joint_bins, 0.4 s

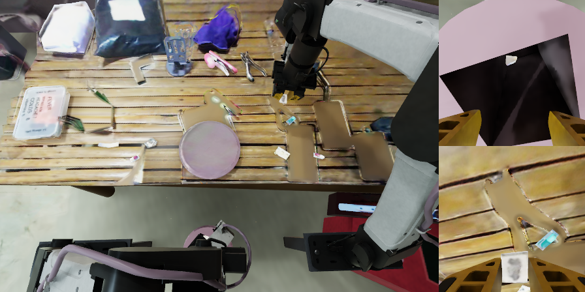R joints 17 122 100 -68 0 30, 389 -190 548, -1 0 -100, -22 -98 0, 18. L joints -93 139 48 0 1 -51, -13 40 288, 0 2 -100, -67 -74 -1, 53. Camera 49 1 1037, 37 -2 -93, -3 -100 1

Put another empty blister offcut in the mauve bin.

128 128 128 128 128 128 42 130 100 120 108 128 130 146
